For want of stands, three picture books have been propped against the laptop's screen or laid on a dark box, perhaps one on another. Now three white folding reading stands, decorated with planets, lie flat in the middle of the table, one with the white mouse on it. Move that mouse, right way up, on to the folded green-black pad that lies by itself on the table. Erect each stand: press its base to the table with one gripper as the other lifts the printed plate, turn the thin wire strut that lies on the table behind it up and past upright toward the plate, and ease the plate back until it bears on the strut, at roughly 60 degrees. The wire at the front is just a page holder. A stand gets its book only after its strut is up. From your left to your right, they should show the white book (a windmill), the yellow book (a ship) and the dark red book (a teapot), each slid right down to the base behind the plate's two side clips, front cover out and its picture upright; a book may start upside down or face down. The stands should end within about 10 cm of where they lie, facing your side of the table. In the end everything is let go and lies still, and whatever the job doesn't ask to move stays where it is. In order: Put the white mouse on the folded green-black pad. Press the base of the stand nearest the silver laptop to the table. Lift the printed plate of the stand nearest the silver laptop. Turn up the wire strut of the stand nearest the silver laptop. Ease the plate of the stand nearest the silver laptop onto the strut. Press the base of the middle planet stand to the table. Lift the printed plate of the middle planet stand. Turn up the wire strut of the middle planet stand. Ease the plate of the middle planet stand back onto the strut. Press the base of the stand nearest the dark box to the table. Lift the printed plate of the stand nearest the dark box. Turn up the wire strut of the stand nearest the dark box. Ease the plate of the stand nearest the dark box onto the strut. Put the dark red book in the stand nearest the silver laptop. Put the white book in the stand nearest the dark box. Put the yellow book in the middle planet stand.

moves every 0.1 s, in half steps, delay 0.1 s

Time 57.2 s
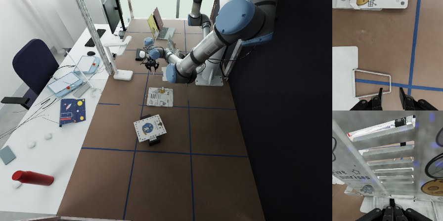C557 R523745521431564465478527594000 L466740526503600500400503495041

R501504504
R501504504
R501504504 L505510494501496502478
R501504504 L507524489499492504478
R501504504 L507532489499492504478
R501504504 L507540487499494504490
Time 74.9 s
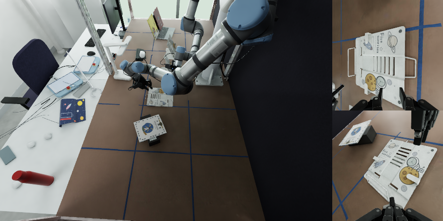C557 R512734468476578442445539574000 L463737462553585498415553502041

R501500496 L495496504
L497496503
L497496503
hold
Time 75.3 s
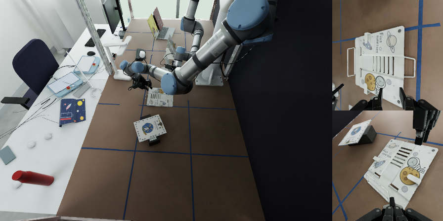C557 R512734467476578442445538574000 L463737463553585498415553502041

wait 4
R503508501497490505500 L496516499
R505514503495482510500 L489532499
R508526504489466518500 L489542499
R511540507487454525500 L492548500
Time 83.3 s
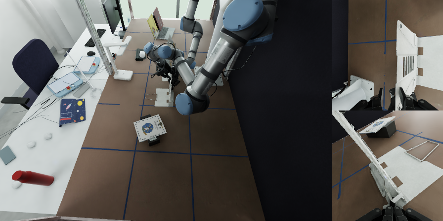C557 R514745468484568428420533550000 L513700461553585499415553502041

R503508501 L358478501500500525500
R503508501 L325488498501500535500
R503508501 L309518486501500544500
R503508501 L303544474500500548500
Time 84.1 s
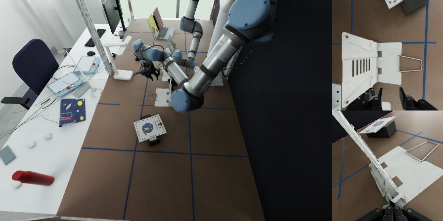C557 R514745468484568428420533550000 L474704458525597500403525502041

R503508501 L357640446502500539500
R503508501 L385654454502500533500
R503508501 L425650467500500521500
R503508501 L456648480500500513500
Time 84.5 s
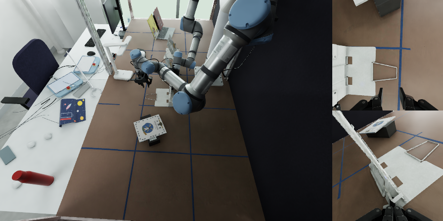C557 R514745468484568428420533550000 L455720452508600501400508502041

R503508501 L479624488500500506500
R503508501 L491602492
R503508501 L499568496
R503508501 L502544499
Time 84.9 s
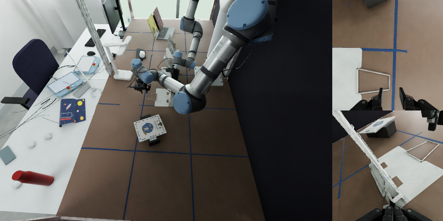C557 R514745468484568428420533550000 L451735450504600501400504502041

R503508501 L503526501
R503508501 L503514501
R503508501 L503508501
R503508501 L503506501
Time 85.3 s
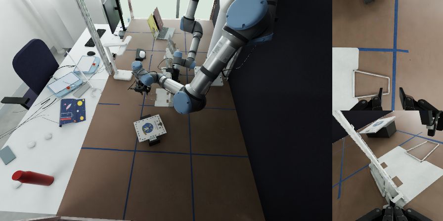C557 R514745468484568428420533550000 L451739450503600501400503502041

R503508501 L503504501
R503508501 L503504501
R503508501
R503508501
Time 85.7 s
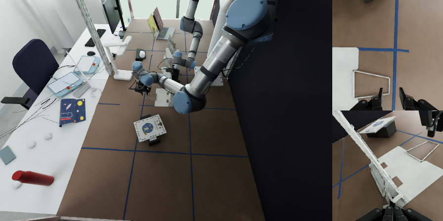C557 R514745468484568428420533550000 L451739450504600501400504502041

R503508501
R503508501
R503508501
R503508501 L504514501498500501478
R503508501 L509528501498500501478
R503508501 L511538501498500501478
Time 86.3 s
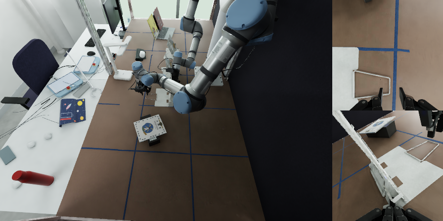C557 R514745468484568428420533550000 L452740450504600500400504502041

R503508501 L509544501
R503508501 L506534500501500502490
R503508501 L504524501
R503508501 L503514501
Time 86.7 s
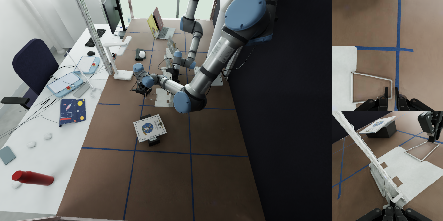C557 R514745468484568428420533550000 L453744450503600500400503502019

R503508501 L502508499
R503508501 L501506496
R503508501 L501504496
R503508501 L501502496
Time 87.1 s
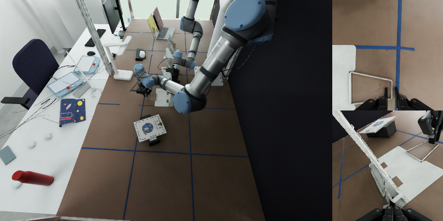C557 R514745468484568428420533550000 L453746450503600500400503502019

R503508501
R503508501
R503508501
R503508501 L501500502499502498500
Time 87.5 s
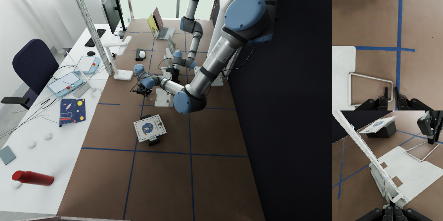C557 R514745468484568428420533550000 L453746450503600500400503502019

R503508501 L501502502
R503508501
R503508501 L499504503
R503508501 L499504504
R503508501 L499506503
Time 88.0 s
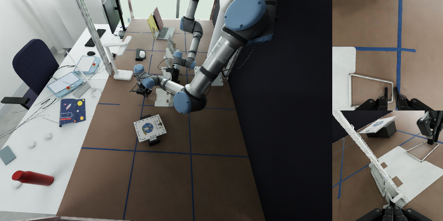C557 R514745468484568428420533550000 L453747449504600500400504503019

R503508501 L499506504
R503508501 L500500500
R503508501
R503508501
R503508501
R503508501 L504502501
R503508501 L511502501
R503508501 L515504500
R503508501 L517504501
R503508501 L515504500
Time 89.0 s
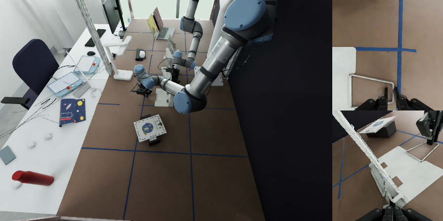C557 R514745468484568428420533550000 L454747449503600500400503503019

R503508501 L511504501
R503508501 L509504501
R503508501 L509504501
R503508501 L507504502
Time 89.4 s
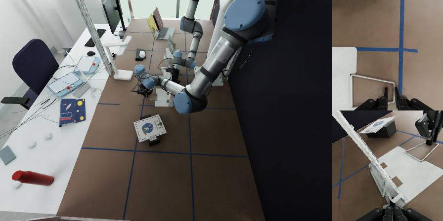C557 R514745468484568428420533550000 L454747449503600500400503503019

R503508501 L507504502
R503508501 L507504502
R503508501 L507504502
R503508501 L508502506
R503508501 L509500508499500496500
R503508501 L511492507
R503508501 L511486507500500494500
R503508501 L511474509501500491500
R503508501 L507462510501500491500
R503508501 L507450508501500491500
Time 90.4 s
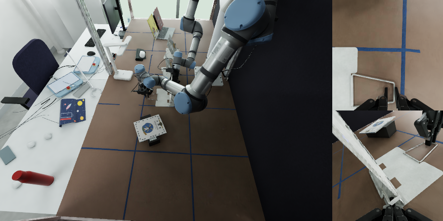C557 R514745468484568428420533550000 L456746449505600499400505502019

R500508500 L506442506501500489500
R500508500 L512436505501500489500
R501508497 L518432505500500487500
R499508498 L528428504500500481500
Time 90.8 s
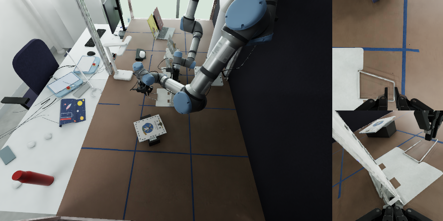C557 R514745468484568428420533550000 L457740450510600499401510502019

R500508500 L539426503501500477500
R500508500 L556430504500500473500
R501508502 L568434502501500468500
R501508502 L580442502501500477500
